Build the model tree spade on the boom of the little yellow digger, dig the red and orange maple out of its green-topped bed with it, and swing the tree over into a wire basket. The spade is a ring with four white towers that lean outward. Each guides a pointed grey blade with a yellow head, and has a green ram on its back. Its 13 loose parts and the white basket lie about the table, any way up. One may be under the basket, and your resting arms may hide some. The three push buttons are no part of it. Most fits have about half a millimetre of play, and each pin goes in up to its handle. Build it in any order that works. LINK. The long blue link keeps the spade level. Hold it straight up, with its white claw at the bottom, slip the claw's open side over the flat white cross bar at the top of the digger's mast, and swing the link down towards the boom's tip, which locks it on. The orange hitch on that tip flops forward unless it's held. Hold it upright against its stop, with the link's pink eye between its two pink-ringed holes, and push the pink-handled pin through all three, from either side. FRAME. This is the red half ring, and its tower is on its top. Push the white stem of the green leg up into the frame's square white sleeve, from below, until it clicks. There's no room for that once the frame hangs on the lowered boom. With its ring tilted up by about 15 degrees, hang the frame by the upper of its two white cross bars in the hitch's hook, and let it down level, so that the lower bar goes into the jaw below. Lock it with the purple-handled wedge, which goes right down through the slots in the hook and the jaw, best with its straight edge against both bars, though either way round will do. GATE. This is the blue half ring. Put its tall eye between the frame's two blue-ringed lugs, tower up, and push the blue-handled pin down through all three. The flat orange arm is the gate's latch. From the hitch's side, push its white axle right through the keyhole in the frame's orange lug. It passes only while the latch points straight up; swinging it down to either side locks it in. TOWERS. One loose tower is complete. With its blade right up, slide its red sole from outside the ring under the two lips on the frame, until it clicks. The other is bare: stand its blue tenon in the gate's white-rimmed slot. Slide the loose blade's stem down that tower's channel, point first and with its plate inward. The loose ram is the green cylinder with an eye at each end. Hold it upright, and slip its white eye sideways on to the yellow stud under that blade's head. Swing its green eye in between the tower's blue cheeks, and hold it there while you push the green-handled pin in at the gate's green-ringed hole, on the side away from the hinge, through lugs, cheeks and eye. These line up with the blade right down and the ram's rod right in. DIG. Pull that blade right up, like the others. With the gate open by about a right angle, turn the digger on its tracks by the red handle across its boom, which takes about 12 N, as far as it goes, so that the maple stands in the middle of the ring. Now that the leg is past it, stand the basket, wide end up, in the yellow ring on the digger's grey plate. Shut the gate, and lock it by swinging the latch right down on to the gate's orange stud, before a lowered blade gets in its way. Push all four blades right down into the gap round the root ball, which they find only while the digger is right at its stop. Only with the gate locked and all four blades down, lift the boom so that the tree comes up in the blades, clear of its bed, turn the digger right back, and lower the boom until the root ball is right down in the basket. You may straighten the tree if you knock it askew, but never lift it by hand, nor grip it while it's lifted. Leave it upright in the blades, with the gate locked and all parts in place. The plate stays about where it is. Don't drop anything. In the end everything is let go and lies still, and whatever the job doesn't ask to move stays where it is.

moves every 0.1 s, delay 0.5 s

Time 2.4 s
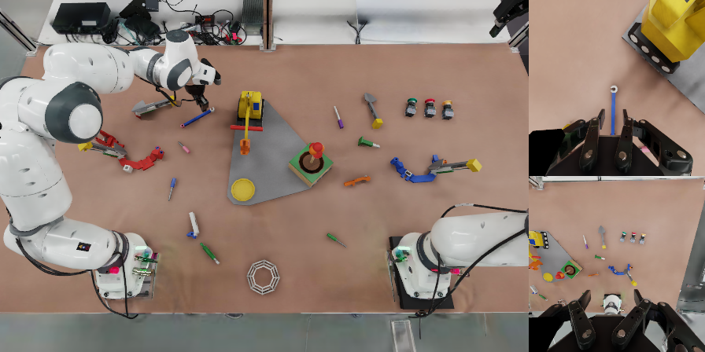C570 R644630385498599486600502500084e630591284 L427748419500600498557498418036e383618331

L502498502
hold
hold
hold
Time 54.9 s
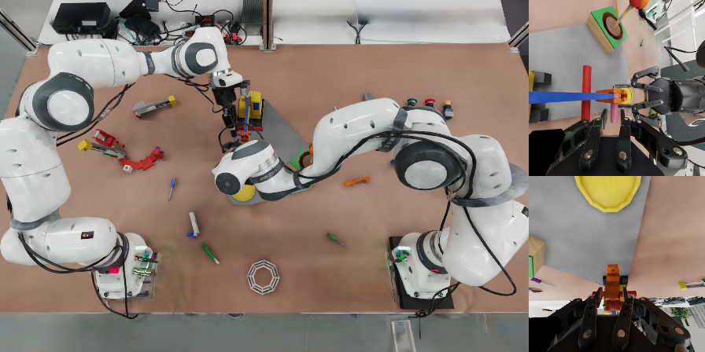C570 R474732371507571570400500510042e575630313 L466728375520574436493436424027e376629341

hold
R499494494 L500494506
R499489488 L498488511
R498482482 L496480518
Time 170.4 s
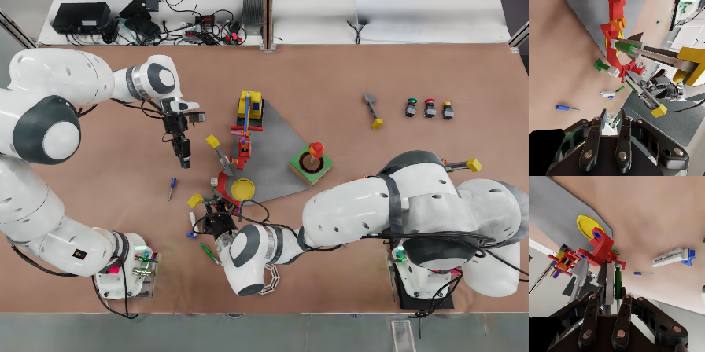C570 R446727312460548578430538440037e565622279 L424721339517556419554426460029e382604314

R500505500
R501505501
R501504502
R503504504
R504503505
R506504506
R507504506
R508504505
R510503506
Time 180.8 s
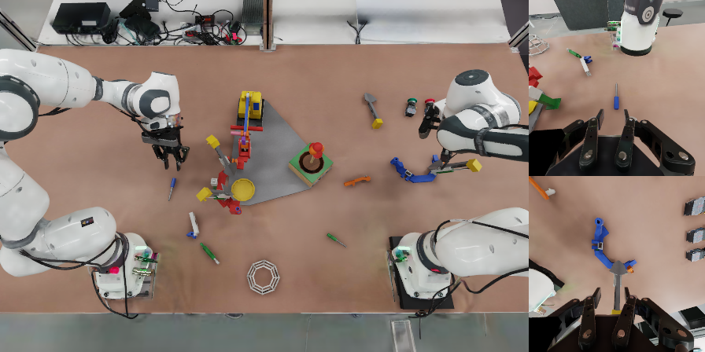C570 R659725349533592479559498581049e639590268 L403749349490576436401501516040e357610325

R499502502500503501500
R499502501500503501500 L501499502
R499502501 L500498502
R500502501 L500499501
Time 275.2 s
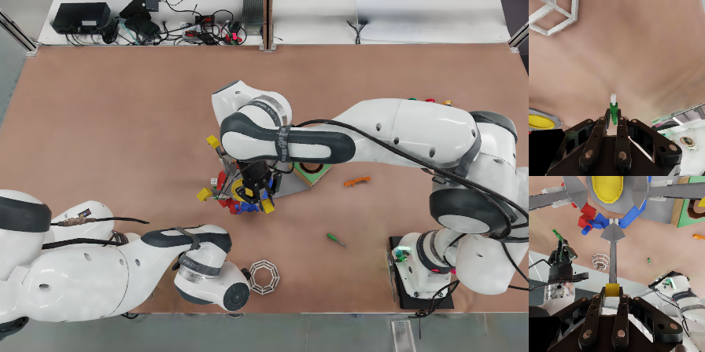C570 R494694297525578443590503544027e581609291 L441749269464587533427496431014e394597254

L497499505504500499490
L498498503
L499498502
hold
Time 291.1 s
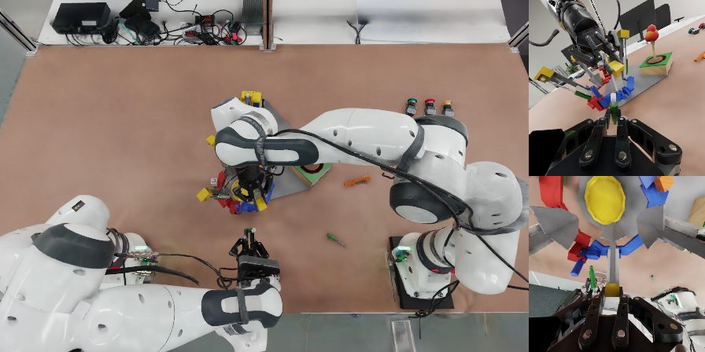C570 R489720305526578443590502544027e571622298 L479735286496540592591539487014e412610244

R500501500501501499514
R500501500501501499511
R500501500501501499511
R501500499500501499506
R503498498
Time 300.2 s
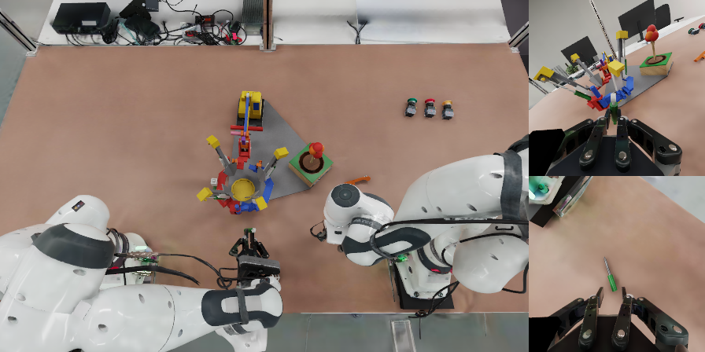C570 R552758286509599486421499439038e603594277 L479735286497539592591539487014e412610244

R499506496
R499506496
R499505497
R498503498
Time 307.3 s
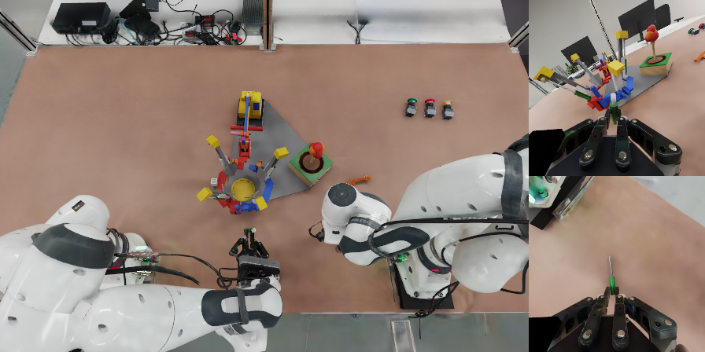C570 R551757285511598485420499440012e603594277 L479735286497539592591539487014e412610244

R503505500501500500511
R503504500501500500511
R502503500
R502502500
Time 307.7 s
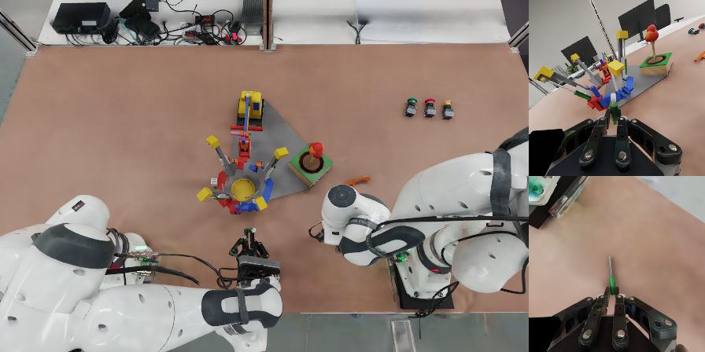C570 R551759285510598485420499440012e601595279 L479735286497539592591539487014e412610244

hold
hold
hold
hold
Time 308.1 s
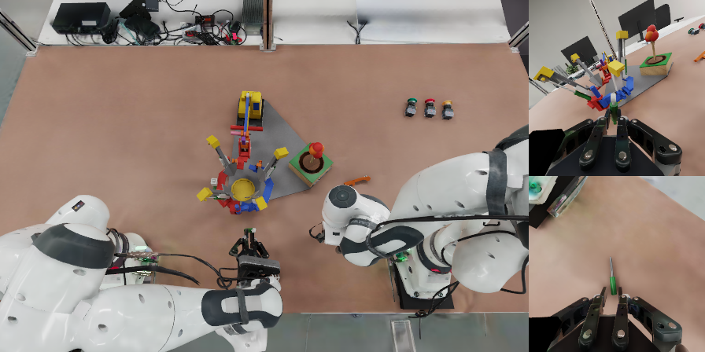C570 R552760285510598485420499440023e601595279 L479735286497539592591539487014e412610244

hold
hold
R500500500500499500500
hold
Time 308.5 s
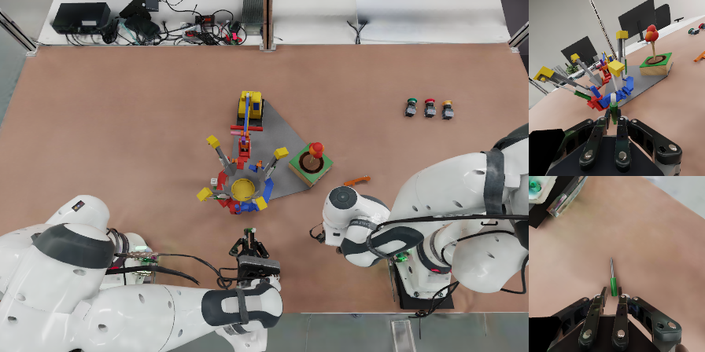C570 R552761285510598485420499440023e600596279 L479735286497539592591539487014e412610244

R500500500500498500500
R500500500500497500500
R500500500500497500500e502500506
R500500499500497500500e502500507
R500501499500497500500
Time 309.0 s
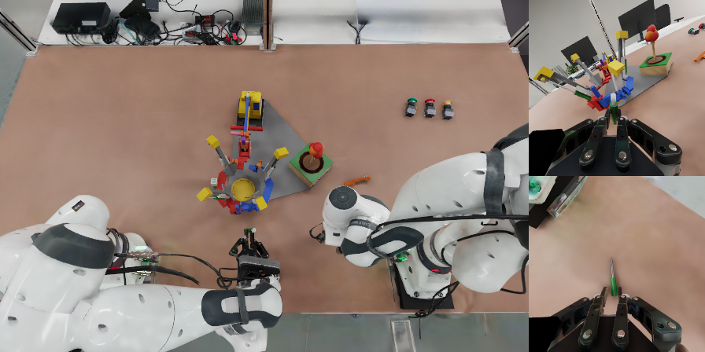C570 R552761285510598486420500440023e600596279 L479735286497539592591539487014e412610244

hold
R501502501500498500500
R501502499
R500501499500497500500
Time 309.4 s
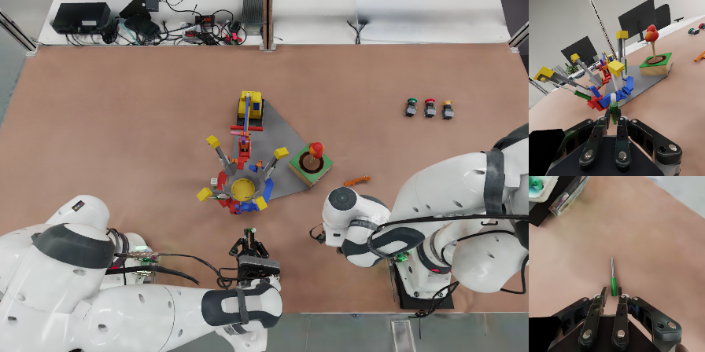C570 R552761284511598487422500437023e600596280 L479735286497539592591539487014e412610244

hold
hold
hold
hold
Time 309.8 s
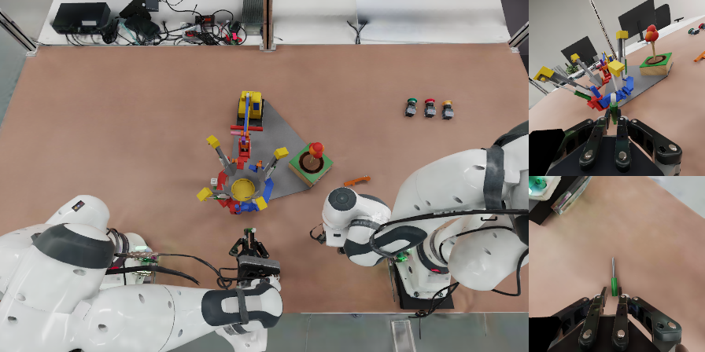C570 R552761285511598487423500436023e601596281 L479735286497539592591539487014e412610244

hold
R499500500500499500477
R499500500500499500477
R499500500500499500478
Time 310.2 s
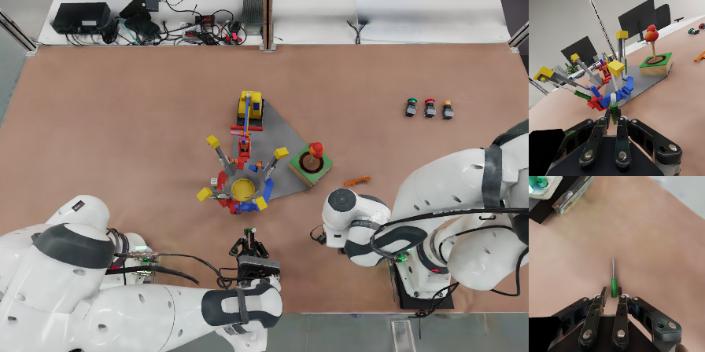C570 R552761284512598487424500434023e600596281 L479735286497539592591539487014e412610244

R499500500500500500489
R499500500500500500489
R499500500500500500489
hold
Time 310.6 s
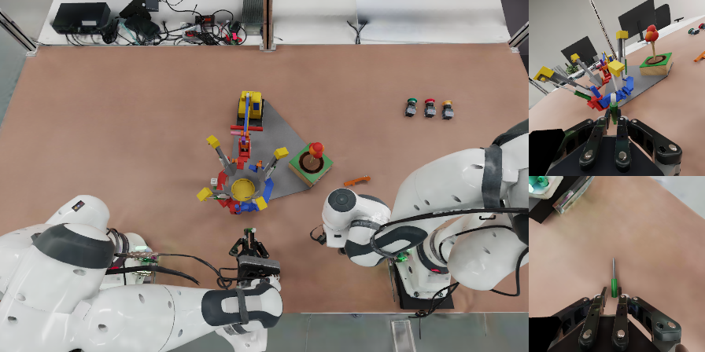C570 R553761285512598487425500434012e600596281 L479735286497539592591539487014e412610244

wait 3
R497492502
R494484503
R492471506499502499490
R491459508498504498490 Le494502486
R493449511495512495490 Le492503483
R494443513493519492490
R496441514490527488490 L496502497
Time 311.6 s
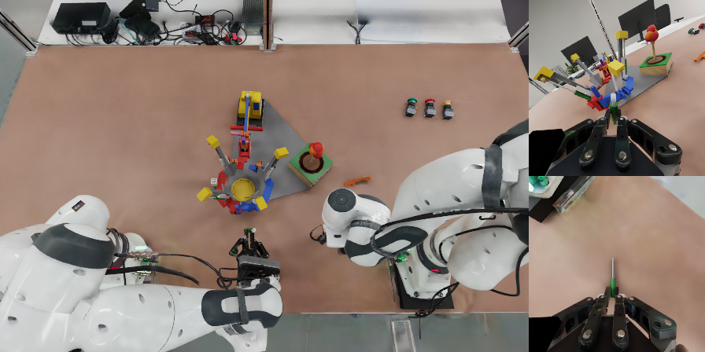C570 R551761285511599487425500434011e601595281 L479735286497539592591539487014e412610243

R496442516487534485490 L495504498498499503490
R495446516485540483490 L496503501498499502490e492503485
R494450516483543482490 L498502503e491503483
R492454516482544482490 L499499502
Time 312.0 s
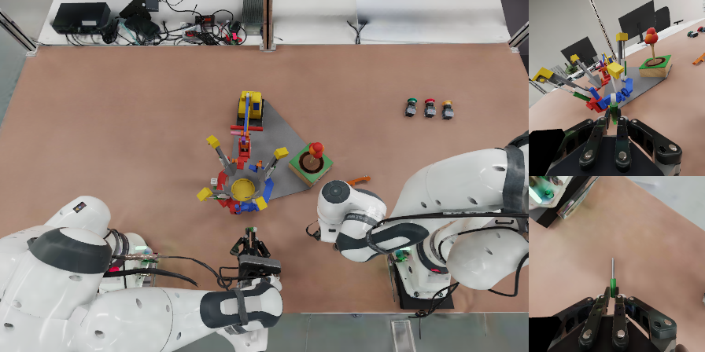C570 R548752287515597482419501442011e606594278 L480734286498538592592537487014e411611241

R490458515481544482490
R488462514480544483490 L503501500500497498490
R486465514479544483490 L507501504500493496490e503511485
R485467514479544483490 L520500514500487492490e512520484
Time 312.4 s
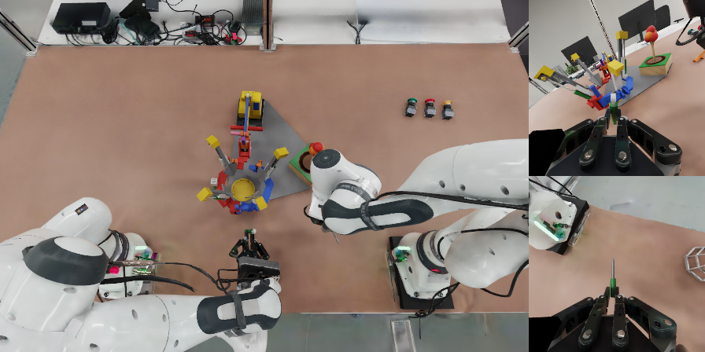C570 R548736294521591465404512474011e611592276 L479735286496540592591538487014e409611238

R484468515479544482490 L534498520500483489490
R483468515479544483490 L550498528500479486490
R483468515479544483490 L561499534500475485490
R483470515480544483490 L563500540501472484490e550552501
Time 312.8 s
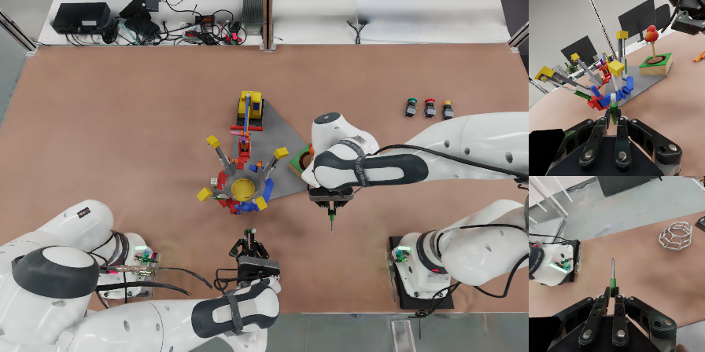C570 R548725301515581443405529516011e611593282 L478735286495540591592538488014e408613235

R483470516480544484490 L561500544501471484490e553556507
R483472515480544484490 L549500540502474486490
R483474515481544485490 L536500533502477488490
R483478513481544485490 L516500522502481490490
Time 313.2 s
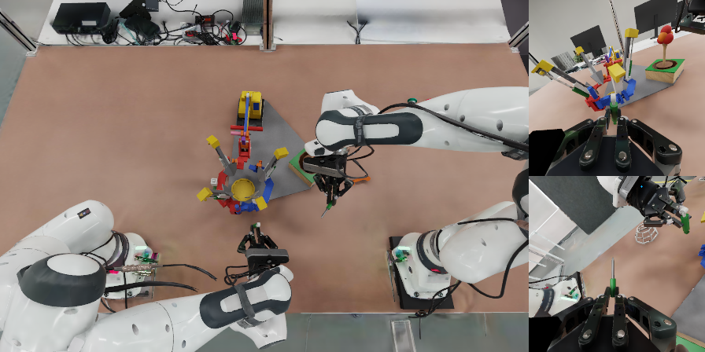C570 R547718307499568427428551548011e611595289 L487734291483545588597525506014e414618233

R484481510481544485490 L500498514502484492490
R485487506482542485490 L489496507503489494490
R486492505485541485490 L483495504503492496490
R487496500488536488490 L480495502502494497490
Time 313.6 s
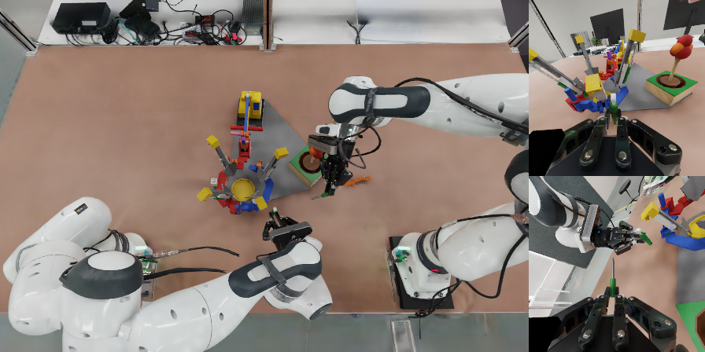C570 R544713314476558422467570563011e612595293 L502734303467550580594511532014e425628235

R488498497490532490490 L477495502502495498490
R491497494493525493490 L480494502501496498490
R492495495495520495490 L485493502501497497490
R493491495498513498490 L489493502500497497490
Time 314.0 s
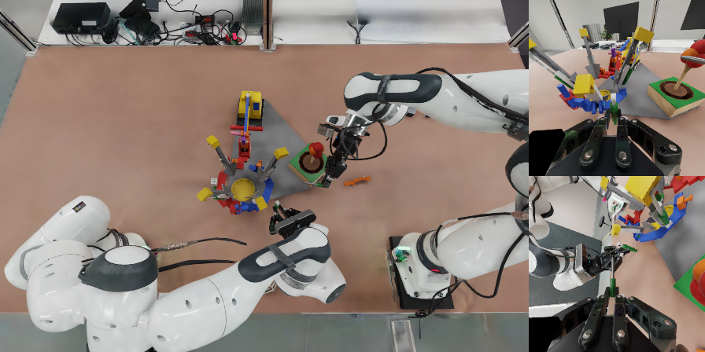C570 R540712319453550427507584553011e615595293 L502735306462552576591506541014e428632237

R493488495499509501490 L492493502500497497490
R493487495501505502490 L494494502500498497490
R493487496501504503490 L494495503500498497490
R493487496501504503490 L495495502500498497490
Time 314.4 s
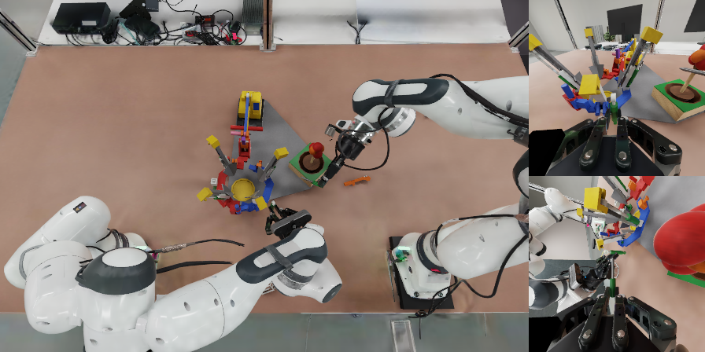C570 R539716320442550436530586540011e616594291 L498735306460550577590506543014e428632236

R492487496501503503490 L497496502
R494488496501502502490 L499498501
R496491496
R498495497
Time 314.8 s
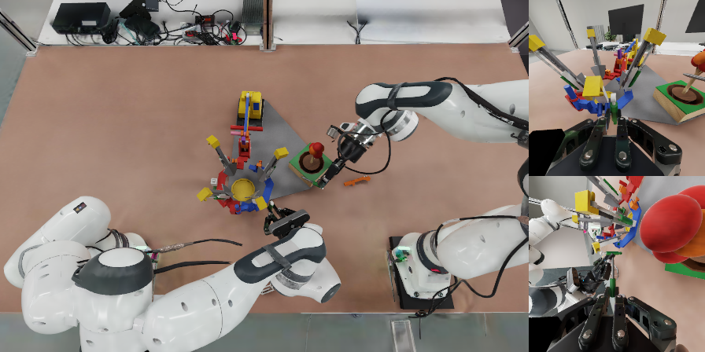C570 R539716320440551438534586538011e617593289 L497734307460551576590504544014e427630237

R499499498
hold
R500503501 L502500501
R499503502 L502500501
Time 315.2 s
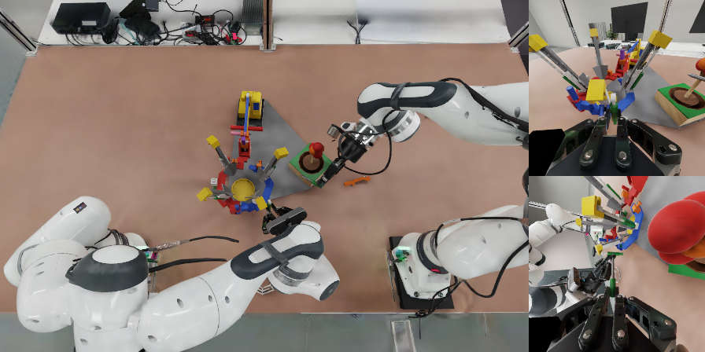C570 R537713319437550440533587537011e618593287 L496733307460553575589503546014e426628237

R499502502 L502500502
R499502502 L502500502
R499502502 L502500502
R499502502 L502500502
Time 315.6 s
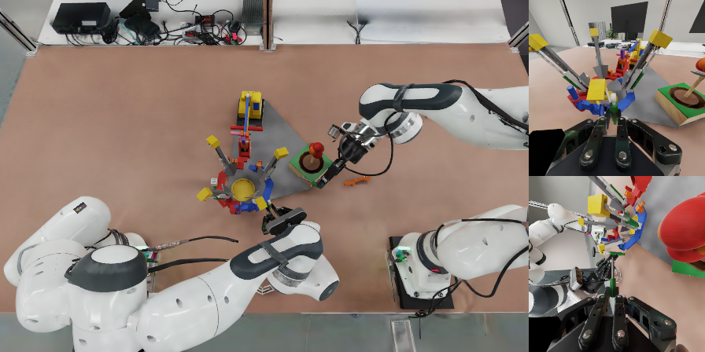C570 R537713318437550441533587538011e618592285 L496733307460553575589503546014e426628237

R499502502 L502500502
R499502502 L502500502
R499502502
R499501502
R498500502
R498499502
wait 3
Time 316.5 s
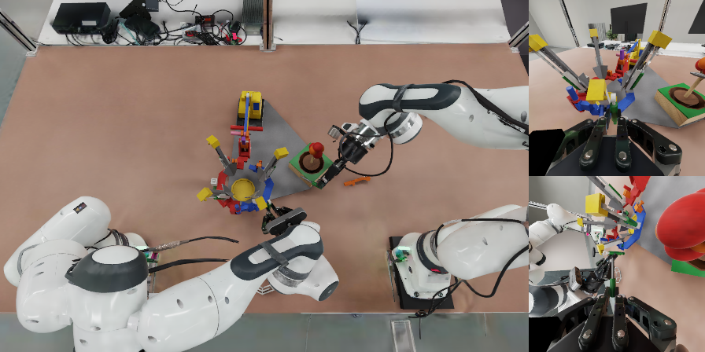C570 R537713318437550440534587537011e618592286 L496734307460552576589503545014e426628237

hold
hold
L497500500
L496500499
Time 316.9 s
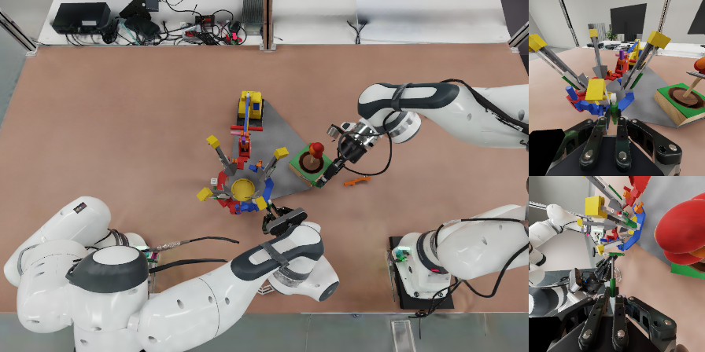C570 R537713319437550440533587537011e618592286 L497733307460552576589503545014e426629237

L494500498
L493500497
L493500497
L493500497
L493500497
L493500497
L493500497
L494499497
L496498497
L498497498
L499497500
L499497501
L499498501
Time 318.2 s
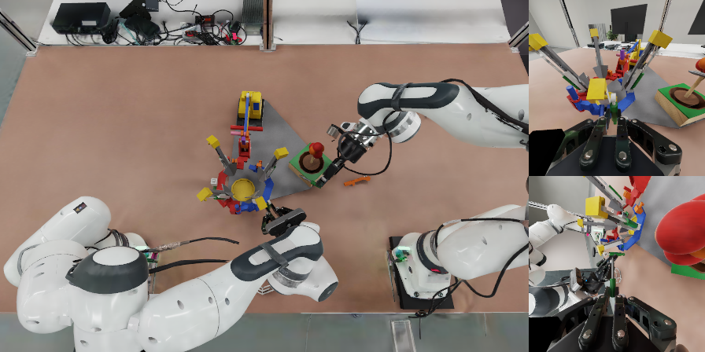C570 R537713319437550440533587537011e618592286 L495734307460551576589503545014e426629237

hold
hold
L501502500
L502502500
